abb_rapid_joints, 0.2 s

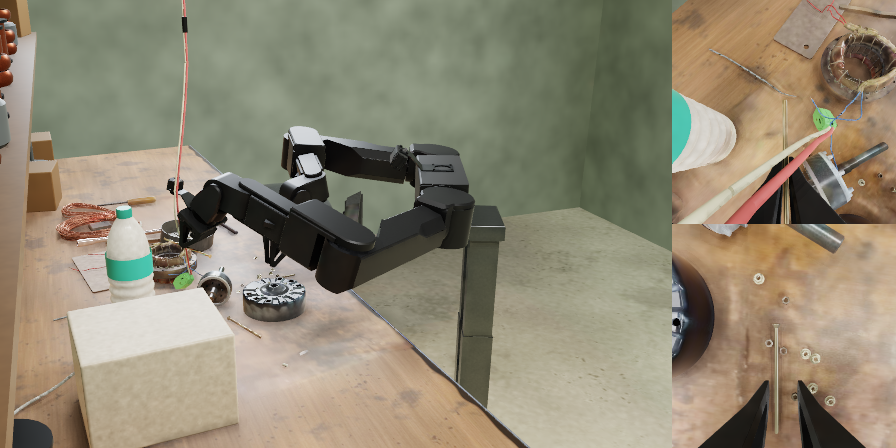R joints -97 0 92 -104 -106 -69 56, 511 124 50, 33 23 -92, 57 -82 0, 21. L joints 96 -57 -80 89 90 10 -67, 669 304 163, 58 -23 -78, -39 -92 -1, 5. Torso joints 40. Base. Camera 246 1789 756, 6 -94 -34, -100 -7 0
T_ROB_R: MoveAbsJ [-97.0,-0.1,92.2,-104.3,-106.2,-68.9,55.7], vmax, fine, tool0;
T_ROB_R: g_MoveTo 21.4;
T_ROB_L: MoveAbsJ [96.4,-56.7,-80.0,89.1,89.8,9.6,-67.2], vmax, fine, tool0;
T_ROB_L: g_MoveTo 4.6;
Set_torso [40.0];
Set_base [0.0,0.0,0.0];

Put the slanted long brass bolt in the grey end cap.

T_ROB_R: MoveAbsJ [-95.2,-0.5,93.1,-104.3,-105.7,-69.1,54.5], vmax, fine, tool0;
T_ROB_R: g_MoveTo 22.7;
T_ROB_L: MoveAbsJ [96.3,-61.6,-79.6,91.5,90.7,8.7,-67.7], vmax, fine, tool0;
T_ROB_L: g_MoveTo 0.0;
